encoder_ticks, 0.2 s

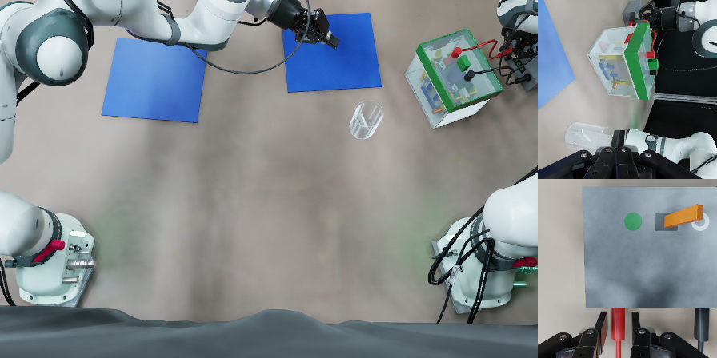R joints -1 24 -13 -126 6 150 48, 542 -673 53, 1 -2 -100, -92 -38 0, 28. L joints -20 53 -34 -80 -58 134 25, 468 -158 201, -33 -87 -36, -12 -34 93, 0. Camera -172 1 1146, 29 0 -96, 1 -100 1
2031,2316,1906,615,2116,3751,2590,28,1820,2655,1656,1139,1383,3578,2331,0

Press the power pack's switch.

2031,2261,1897,618,2106,3685,2582,29,1820,2655,1656,1139,1383,3578,2331,0
